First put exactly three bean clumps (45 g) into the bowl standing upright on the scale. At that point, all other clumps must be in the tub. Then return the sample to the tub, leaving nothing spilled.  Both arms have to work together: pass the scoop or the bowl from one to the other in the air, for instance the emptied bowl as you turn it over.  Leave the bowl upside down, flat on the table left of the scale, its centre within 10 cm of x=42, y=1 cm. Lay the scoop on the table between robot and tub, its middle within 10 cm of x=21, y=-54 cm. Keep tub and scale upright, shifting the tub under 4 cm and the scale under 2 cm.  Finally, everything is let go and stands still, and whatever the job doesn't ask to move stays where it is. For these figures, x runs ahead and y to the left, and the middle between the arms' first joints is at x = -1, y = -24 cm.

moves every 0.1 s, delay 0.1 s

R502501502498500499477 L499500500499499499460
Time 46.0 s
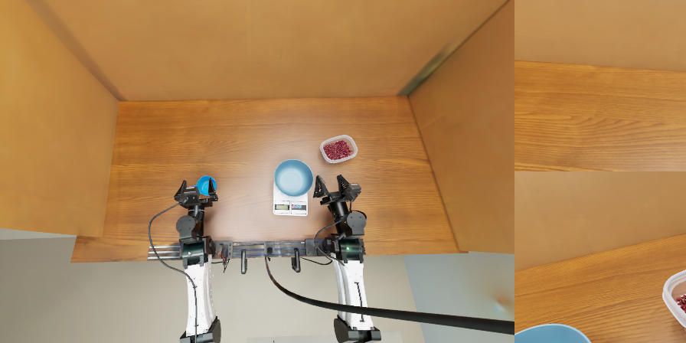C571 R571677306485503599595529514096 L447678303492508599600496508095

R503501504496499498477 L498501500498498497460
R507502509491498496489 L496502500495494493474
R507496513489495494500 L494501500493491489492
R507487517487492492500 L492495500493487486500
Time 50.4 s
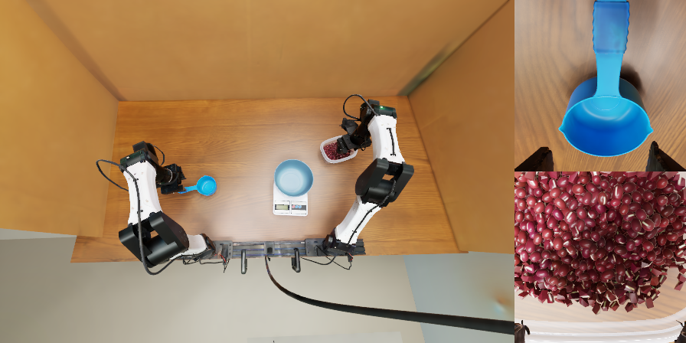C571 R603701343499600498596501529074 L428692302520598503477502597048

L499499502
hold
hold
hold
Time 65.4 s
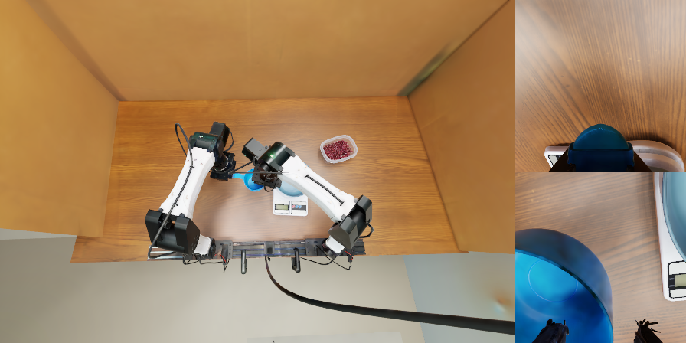C571 R510684302491600502597509477035 L477685310519598494522501598023

R505510496
R505509496
R504508497
R505507497
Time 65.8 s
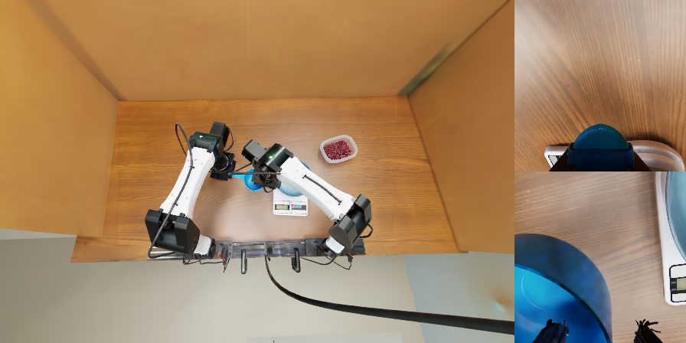C571 R510686302491600502597509477035 L477685310519598494522501598023

R505505497
R505504497500500500495
R505503497500500500495
R505503497500500500491
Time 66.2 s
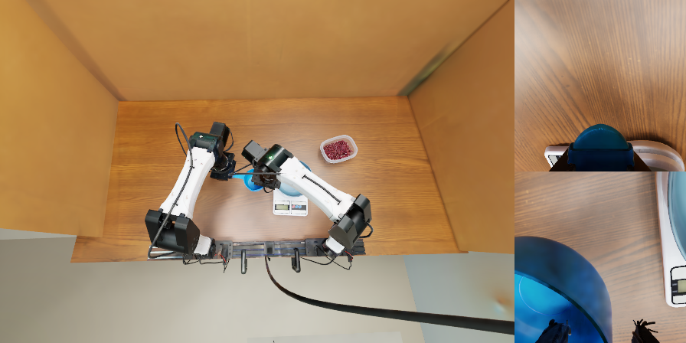C571 R510687301491600502597509477030 L477685310519598494522501598023

R505502497500500500491
R504500498500500500491
R502497499501500501491
R501496500501500501491
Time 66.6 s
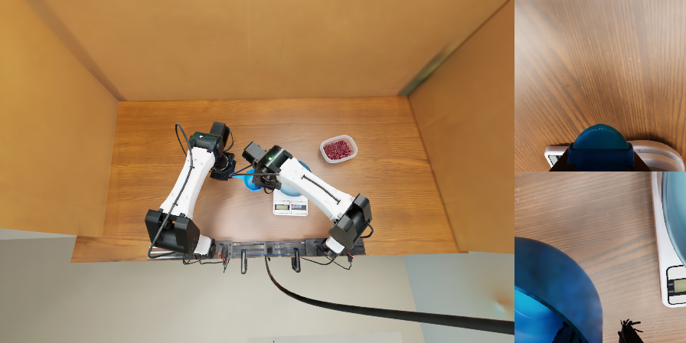C571 R511688301492600501597508477017 L477685310519598494522501598023

R501497500501500501492
R501499500500500500494
R502500500500500499495 L498500501
R502501500499500499495 L498500501
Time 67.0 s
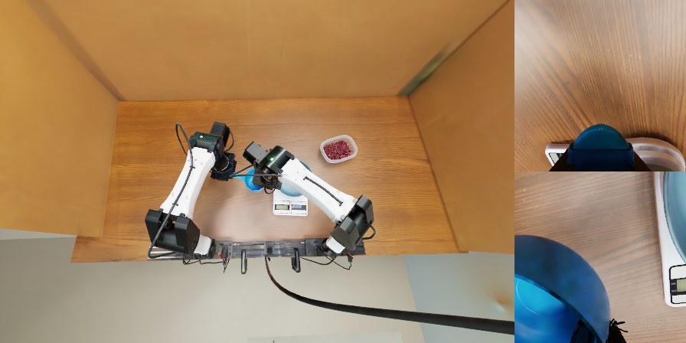C571 R511687301491600502596510475007 L478685309520598494522502598023

R502501500500499499495 L498500501
R500501500500498499495 L498500501
R500501500500498499495 L498500501
R500500500500498500495 L498500501
R499500500500498500506
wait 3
L499500501500500500526
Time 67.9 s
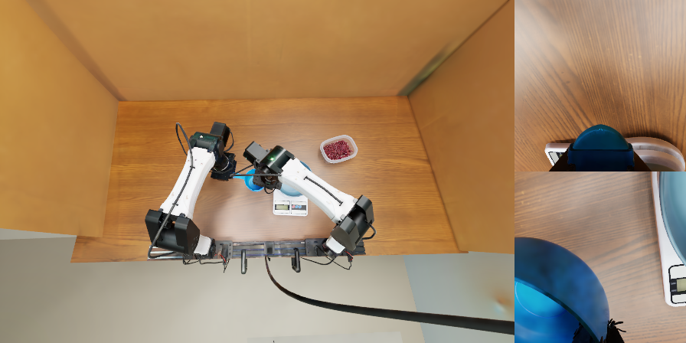C571 R511687301491600502596510475006 L478685309520598494522502598023

L499500501500501500526
L500500501500501500513
R499500500500503500500
R499500501500504500500
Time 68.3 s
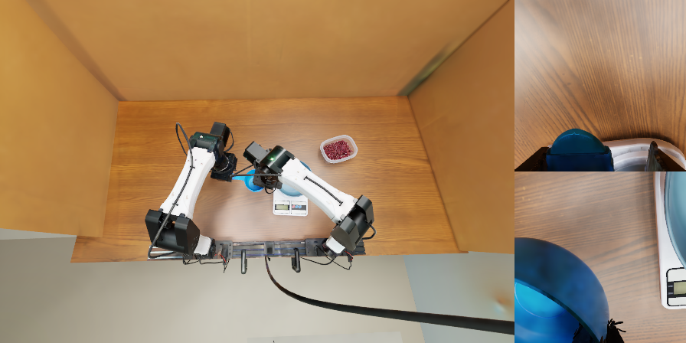C571 R511687301491600502597509480006 L478685309519598494523502597048

R499500500500504500500
R499500500500504500500 L501499501
L500497501
L499489502
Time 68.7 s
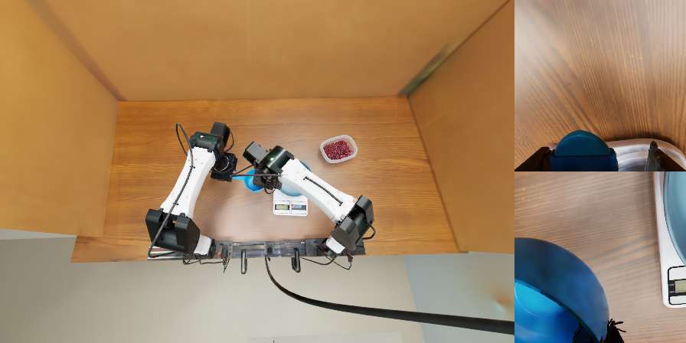C571 R511687301491600502597509477006 L478685309519598493523502597048

L497482502
R505500500 L496473504
R510500499 L495470505
R525500496500502500500 L496475507503501499500
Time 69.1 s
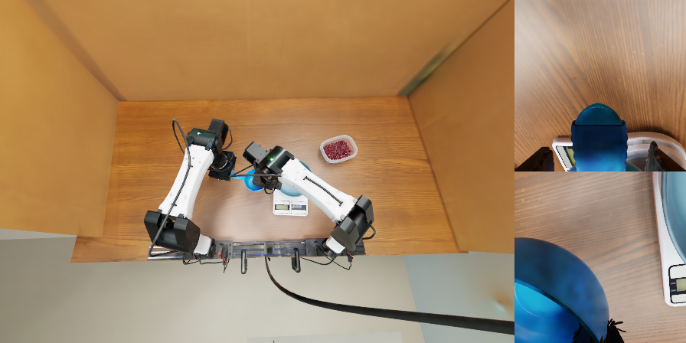C571 R511687301491600502597509476006 L476678309519598493523503597048

R539500493499504500500 L497482507504503499500
R534497496501503501500 L499490504503503500500
R534496497502503502500 L500494504505505500540
R537500494501502501500 L500495505506507501540
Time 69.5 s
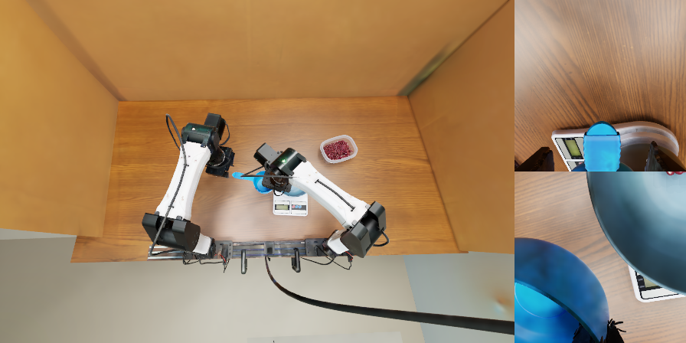C571 R521687298492600502595508471006 L476675310519598495526500597069

R545501493500503500500 L501495505508509501526
R531500496 L501495504507507501508
R531500495501501501500 L501494504509508501500
R537502493500501500500 L502493503511511501500
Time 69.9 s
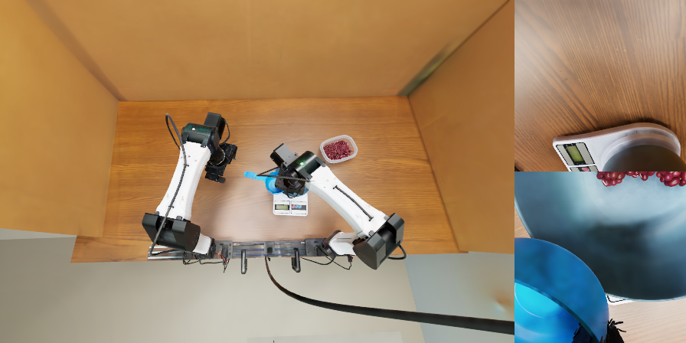C571 R532687297492600503594508466006 L476675313518598498532496595095

R545502492500502500500 L503493503512513502500
R532501493 L503493498509511502500
R532502492500500501500 L503494499509511502500
R537504490499501500500 L503495500510512502500
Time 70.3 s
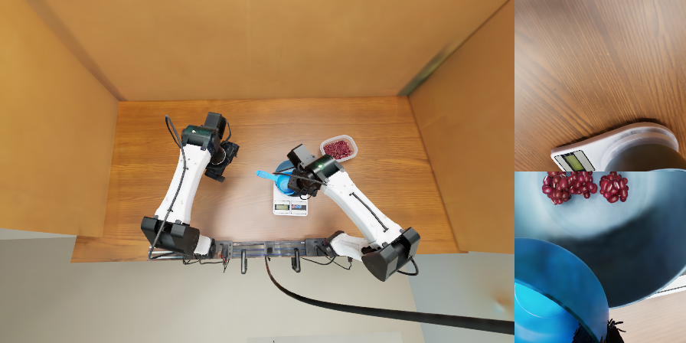C571 R543686296491600505592510462006 L476674315517598506541488590095

R545504488498502500500 L504494500512514502500
R532502490 L503494498509511502500
R531503491499499501500 L503493498509512502500
R535505490499499501500 L503494500510513502500
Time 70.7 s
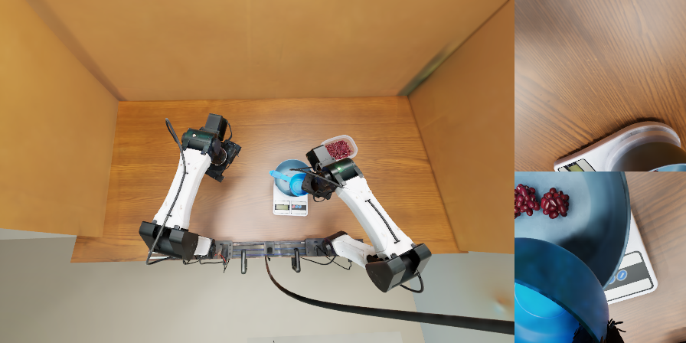C571 R555686294492600505590510457006 L477674316517598513551481584095

R543505487499501501500 L504494501512514502500
R529503489 L503494498509511502500
R528503489499498501500 L503494498509512502500
R533505489498498501500 L503494500510513502500
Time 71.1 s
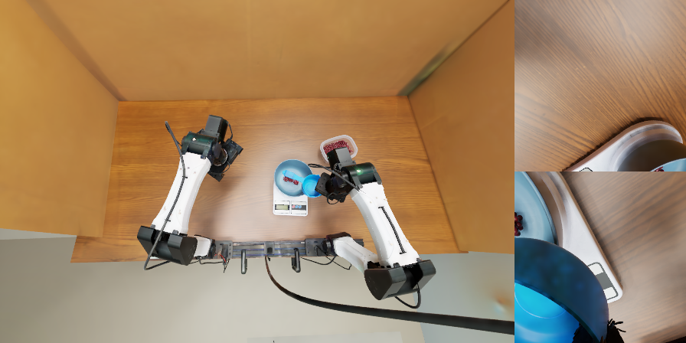C571 R567686292492599506587510452006 L477673318517597519560474576095

R541505487498500501500 L504494500512514502500
R528505489 L504494498509511502500
R527506489500497501500 L504493498509512502500
R531508488499498501500 L504494500511513502500
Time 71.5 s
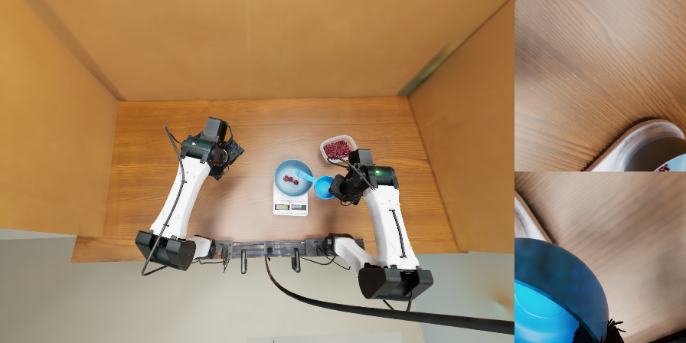C571 R578686290492600505585509448006 L478673320518595526568469566095

R538508487499500501500 L504494501512515502500
R535516487499499501500 L504493500512516503500
R533524488499498502500 L505493501513517503500
R527527489499498502500 L505493500512516503500
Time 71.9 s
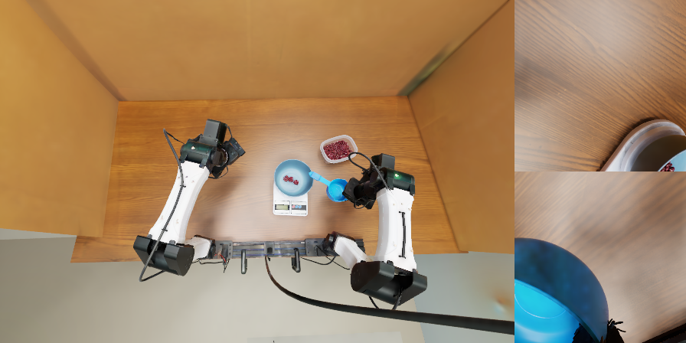C571 R592689286493600505581509441006 L479672322521592534577463552095

R522533492499498502500 L505494499512516503500
R517539492498498503500 L506493500512516502500
R516544491498500503500 L506493500512517502500
R513545491498500503500 L506493500513518502500
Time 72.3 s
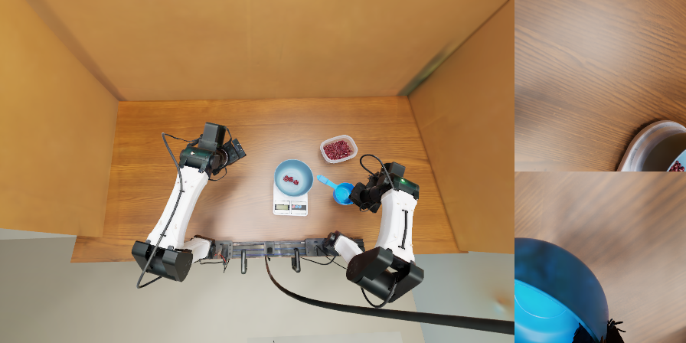C571 R600700285494600506579509439006 L480672324523588541585461536095

R509546491498500503500 L506493500514518502500
R505539491498500504500 L506493499512516501500
R501535491498499504500 L506493500512518501500
R499532493499499503500 L507492502514520501500
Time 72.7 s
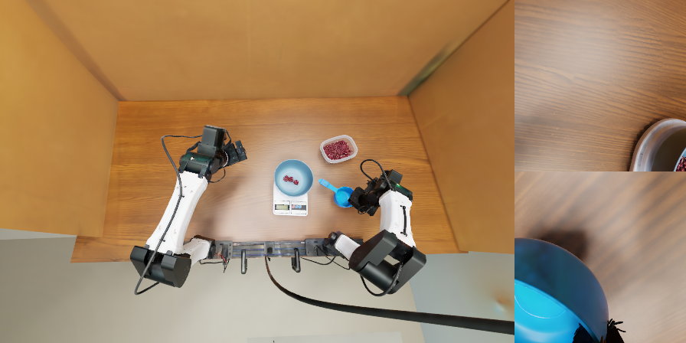C571 R604712285494600506578509437006 L481671326527583548590460517095

R497526493498498503500 L507492503516522502500
R495519492498499504500 L507491502517523502500
R496511494499499503500 L507491501517524502500
R496508494 L508491501517525502500
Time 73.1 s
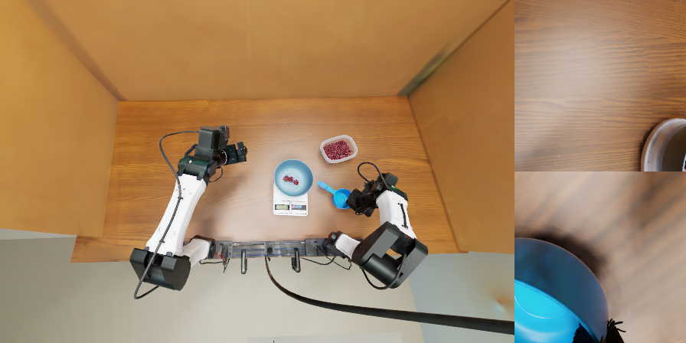C571 R604717284493600505578509438006 L482670330535576555592462493095

R496507495499499503526 L509492501518525502500
R496507495499499502526 L510491500518525502500
R497502495499499502514 L510491499518525502500
R497497495 L510489500518525502500
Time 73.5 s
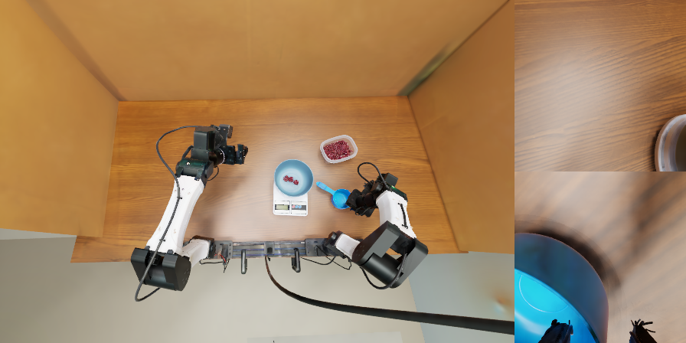C571 R604717284493600505578509438031 L484669333545568558589468467095

R496484496 L510490500518526502500
R496471499 L511492500518526502500
R494460511504501498512 L511496500516525502500
R491456520505502496512 L511500500514523502500
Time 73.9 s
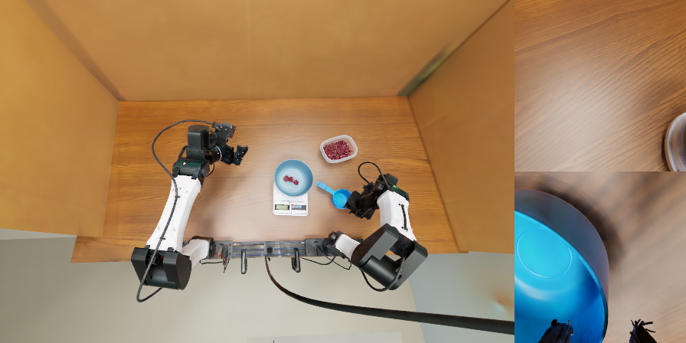C571 R601711281490599501578509438036 L485666335556559558580479444095

R488464519504503497506 L510500499512520501500
R483468519503506497500 L509498499511518500500
R478470519501508497500 L508498499511518500500
R475468521501509496500 L508497500512518500500
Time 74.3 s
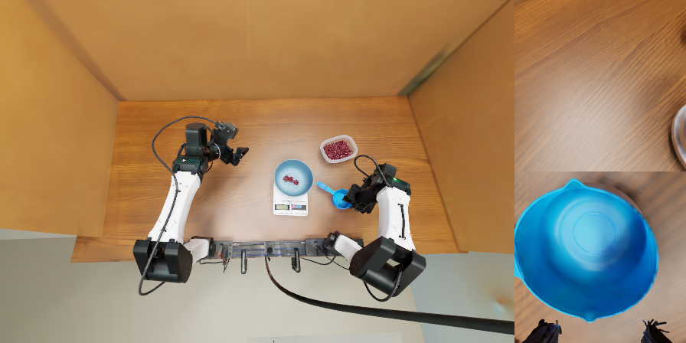C571 R594701286491600501578508438042 L487666336564555554570488430095

R474469523502510496500 L508494500512517500500
R473472522501511496500 L508491500512516500500
R474475521500511496500 L507489502512515499500
R473481522499512495500 L506486503511513499500
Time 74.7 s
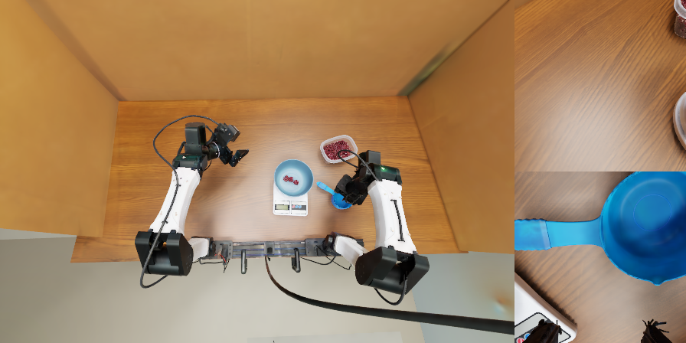C571 R583692293492600501576507435042 L488669337570552549560495420095

R471485523499512495500 L506484503511511498500
R471488521499512495500 L506483502510509498500
R471491521499512495500 L505485501507507498500
R470494522499512495500 L503486501505505498500
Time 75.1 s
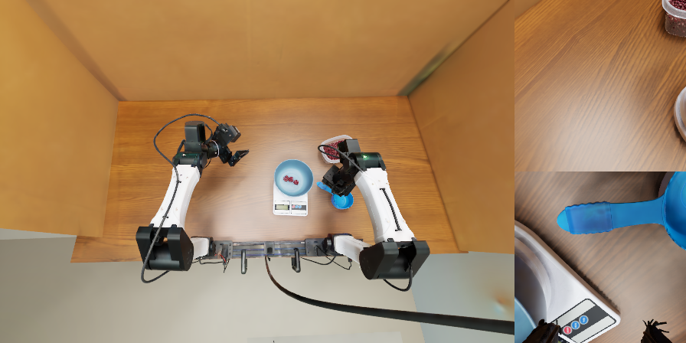C571 R571689299495600499572503431042 L489668337573550547554500416095

R470496523499511496500 L503486501505504497500
R469496523499511496500 L502487500504503497500
R468496523499510495500 L502488500503503497500
R468496523500510495500 L502489500503502498500
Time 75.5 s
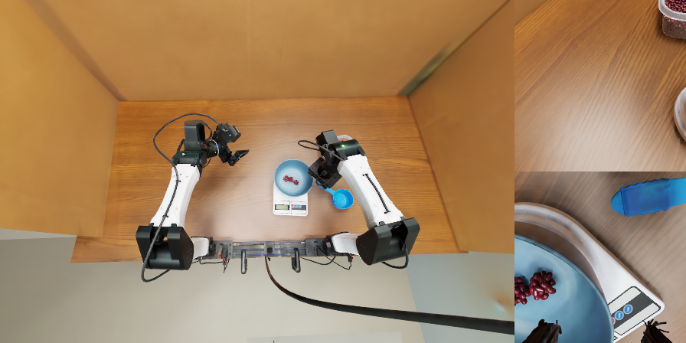C571 R559689306497600496567499426042 L489667337574548546552501415095

R468497523500509495500 L502492500
R468497524500509496500 L501496500
R469497523500509496500 L501497500
R479498517500507496500 L500498500
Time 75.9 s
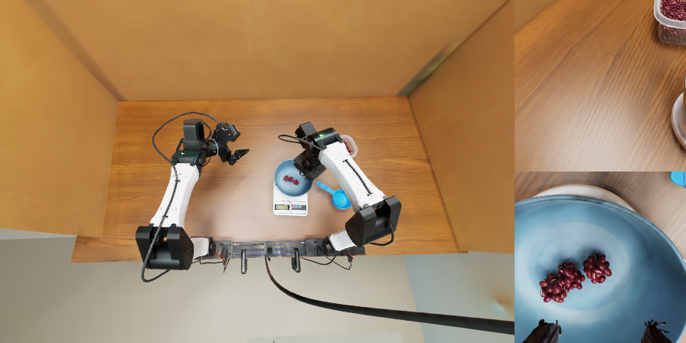C571 R547689313500600494563496422042 L489665337576547546551501414095

R483498515501506496500
R485497514501506497500
R484498514501505497500
R487499512501504497500
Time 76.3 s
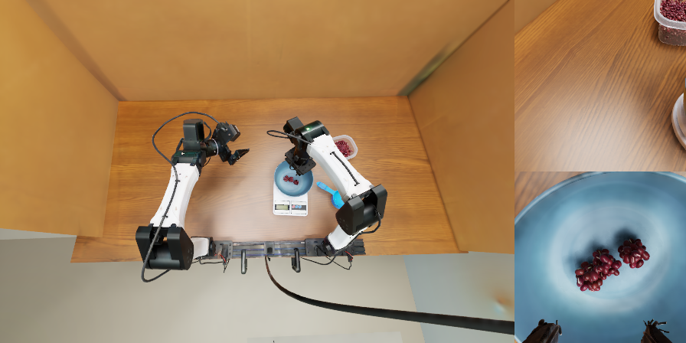C571 R541688317501600493559494419042 L489665338576547546551502414095

R489499511501503497500
R492499509501502497500
R493499509501502497500
R494499508501502497500
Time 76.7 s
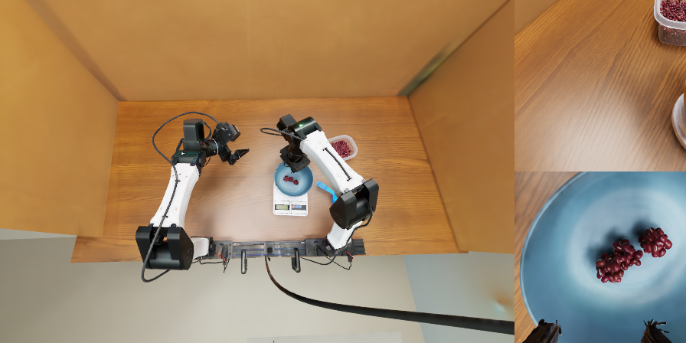C571 R537688319501600492557493418042 L489665338576546546551502414095

R494500508501502497500
R494500508501501497500
R496500507501501497500
R499500505
